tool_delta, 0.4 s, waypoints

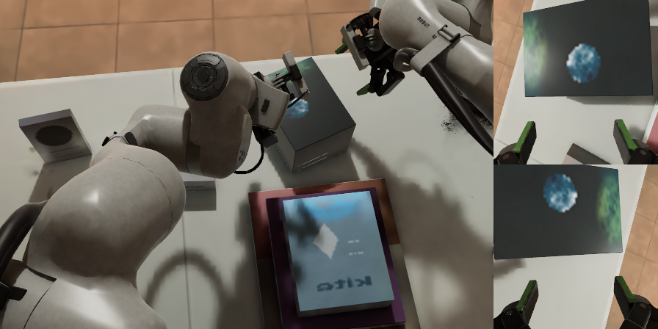R 205 966 666, -46 89 4, -43 -26 87, 90. L 26 967 576, 25 89 37, 42 25 -87, 91. Camera 1104, 0 90 43, 100 0 0

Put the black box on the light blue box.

R482481571500500500500 L482517571500500500500
